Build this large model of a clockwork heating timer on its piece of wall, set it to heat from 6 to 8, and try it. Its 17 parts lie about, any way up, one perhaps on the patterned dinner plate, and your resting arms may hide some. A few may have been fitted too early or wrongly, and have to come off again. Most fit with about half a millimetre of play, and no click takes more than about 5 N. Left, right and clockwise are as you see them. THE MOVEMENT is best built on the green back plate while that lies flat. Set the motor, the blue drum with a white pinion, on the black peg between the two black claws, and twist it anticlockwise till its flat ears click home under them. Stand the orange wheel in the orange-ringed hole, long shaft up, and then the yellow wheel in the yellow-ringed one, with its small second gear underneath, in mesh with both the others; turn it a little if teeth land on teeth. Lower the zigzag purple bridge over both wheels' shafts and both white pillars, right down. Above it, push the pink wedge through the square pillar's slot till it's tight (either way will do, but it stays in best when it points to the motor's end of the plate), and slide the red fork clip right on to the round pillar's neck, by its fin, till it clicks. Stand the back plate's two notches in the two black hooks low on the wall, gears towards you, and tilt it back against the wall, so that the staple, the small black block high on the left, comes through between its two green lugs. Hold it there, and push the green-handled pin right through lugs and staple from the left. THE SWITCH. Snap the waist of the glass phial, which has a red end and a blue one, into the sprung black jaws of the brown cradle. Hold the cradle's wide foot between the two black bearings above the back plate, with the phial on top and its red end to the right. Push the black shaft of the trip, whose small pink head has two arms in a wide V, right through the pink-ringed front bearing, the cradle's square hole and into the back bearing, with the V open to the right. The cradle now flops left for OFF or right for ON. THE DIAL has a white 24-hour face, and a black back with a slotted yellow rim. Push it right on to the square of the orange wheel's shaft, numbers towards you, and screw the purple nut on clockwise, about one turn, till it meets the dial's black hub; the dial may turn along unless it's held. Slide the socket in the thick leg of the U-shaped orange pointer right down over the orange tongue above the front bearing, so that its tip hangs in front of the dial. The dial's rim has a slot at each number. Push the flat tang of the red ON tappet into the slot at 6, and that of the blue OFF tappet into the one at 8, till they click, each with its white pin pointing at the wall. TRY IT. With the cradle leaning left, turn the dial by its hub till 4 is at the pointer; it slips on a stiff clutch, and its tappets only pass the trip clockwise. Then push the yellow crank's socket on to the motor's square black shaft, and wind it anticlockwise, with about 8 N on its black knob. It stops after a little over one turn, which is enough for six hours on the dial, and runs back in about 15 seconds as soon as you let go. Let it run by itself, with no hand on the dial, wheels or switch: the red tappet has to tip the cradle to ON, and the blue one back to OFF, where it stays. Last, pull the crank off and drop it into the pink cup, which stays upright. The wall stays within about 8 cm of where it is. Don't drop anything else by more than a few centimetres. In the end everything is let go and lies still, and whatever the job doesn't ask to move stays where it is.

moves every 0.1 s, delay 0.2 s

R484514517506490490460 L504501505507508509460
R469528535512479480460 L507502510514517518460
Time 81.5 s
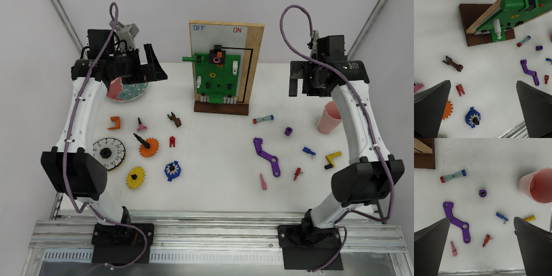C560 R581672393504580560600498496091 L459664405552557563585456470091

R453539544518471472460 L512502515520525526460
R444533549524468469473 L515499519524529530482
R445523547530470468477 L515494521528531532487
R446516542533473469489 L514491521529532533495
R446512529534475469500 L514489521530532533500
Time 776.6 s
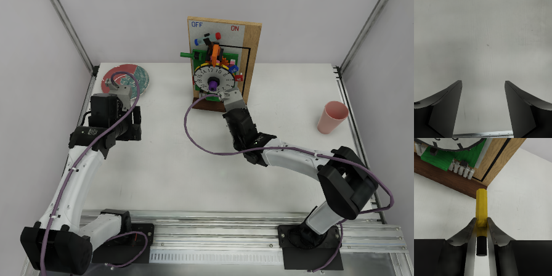C560 R533696391498537593591463517015 L438689370507571570600500490060

R538485496487489487490
R530483498489490490490
R535477499490490489490
R536476497489489488490
R531479497490490490490
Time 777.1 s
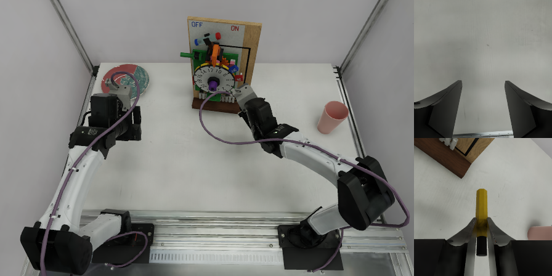C560 R546696391497552585583453531015 L438689370507571570600500490060

R537479497489491489490
R539479495488489487490
R532481495490490490490
R537481496489490488490
R538482495487488487490
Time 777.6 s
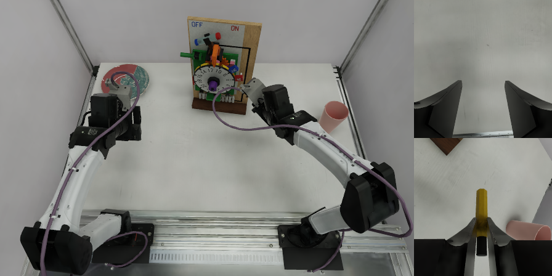C560 R560692391498567575570448548015 L438689370507571570600500490060

R543482497485487485490
R549486500483487483490
R547496500480485481490
R545501499478484481490
R544502499478484481490
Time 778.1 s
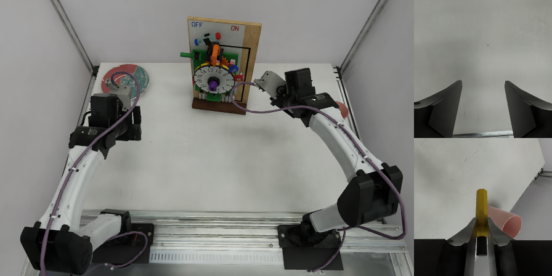C560 R574686393502576565556446562015 L438689370507571570600500490060

R544499499479485482490
R544499501479485482490
R544500502479485482490
R545501502479486481490
R545502501478486480490
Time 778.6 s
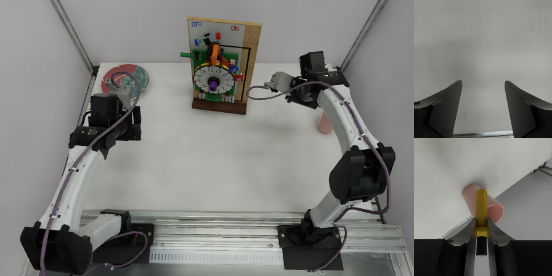C560 R591688397511589544531455584015 L438689370507571570600500490060

R545499500480487480490
R542497499482489482490
R538496497484491484490
R528494494488494488490
R525494493490496490490
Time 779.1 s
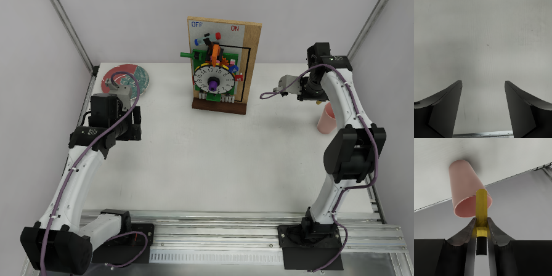C560 R602691401521593529510468594015 L438689370507571570600500490060

R523494493491497491490
R524493494492498491490
R523494495492499491490
R522495494492499492490
R521494494493499492490
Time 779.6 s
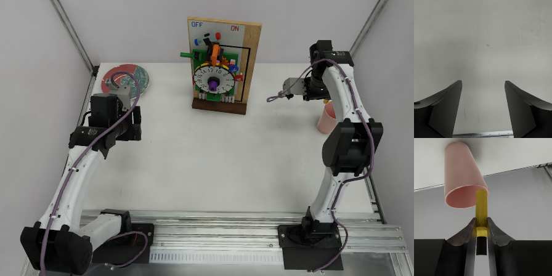C560 R608691403529593522500477597015 L438689370507571570600500490060

R521494493493499493490
R520493492494500493490
R517493492495500495490
R515493492496501496490
R513493491496502496490
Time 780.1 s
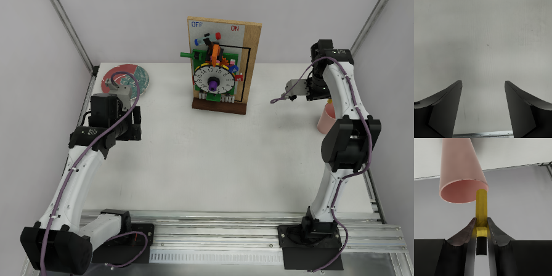C560 R611691404532593519496481598015 L438689370507571570600500490060

R512493492497502497490
R512494491497502497490
R511494491497502497490
R510494492498502497490
R507495495499502498490
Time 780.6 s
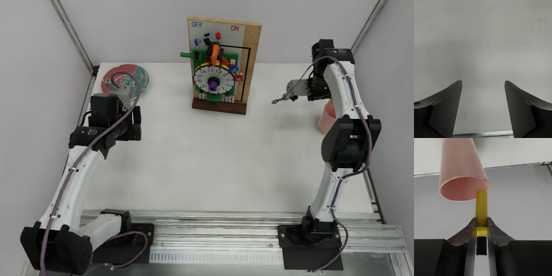C560 R612691403533593518495483598015 L438689370507571570600500490060

R503498497
R500498499
hold
hold
hold
